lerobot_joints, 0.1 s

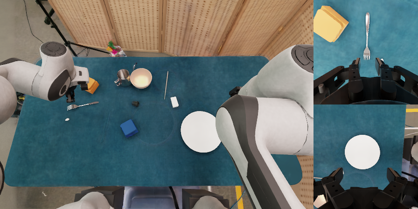R joints -1 -41 0 -152 0 112 45, 335 -256 325, 2 0 -100, -100 1 -2, 85. L joints 24 9 -13 -136 29 141 18, 482 388 130, -6 27 -96, -96 -26 -2, 32. Camera 162 -20 871, 36 1 -93, 3 -100 0
{"right_j1.pos": -0.7, "right_j2.pos": -41.0, "right_j3.pos": 0.0, "right_j4.pos": -152.3, "right_j5.pos": -0.2, "right_j6.pos": 112.2, "right_j7.pos": 44.6, "right_grip.pos": 100, "left_j1.pos": 24.5, "left_j2.pos": 8.8, "left_j3.pos": -12.7, "left_j4.pos": -135.8, "left_j5.pos": 28.7, "left_j6.pos": 140.6, "left_j7.pos": 18.4, "left_grip.pos": 37}

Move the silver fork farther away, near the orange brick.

{"right_j1.pos": -0.7, "right_j2.pos": -41.0, "right_j3.pos": 0.0, "right_j4.pos": -152.3, "right_j5.pos": -0.2, "right_j6.pos": 112.2, "right_j7.pos": 44.6, "right_grip.pos": 100, "left_j1.pos": 25.1, "left_j2.pos": 9.5, "left_j3.pos": -13.1, "left_j4.pos": -135.3, "left_j5.pos": 26.0, "left_j6.pos": 140.7, "left_j7.pos": 21.3, "left_grip.pos": 37}
